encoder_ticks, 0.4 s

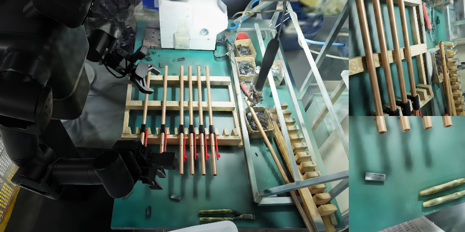R joints 16 -1 -11 -130 -78 87 -72, 307 -210 115, 40 -5 -92, -17 -98 -2, 37. L joints 57 10 2 -143 4 28 -2, 262 222 146, 82 -12 -56, -16 -99 -1, 107. Camera 384 -610 1039, -4 60 -80, 100 6 0
2232,2035,1923,567,1160,3041,1229,37,2697,2160,2069,422,2097,2367,2023,107

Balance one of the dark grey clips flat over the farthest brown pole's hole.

2136,1825,2089,721,881,2780,1030,30,2697,2160,2069,422,2097,2367,2023,107
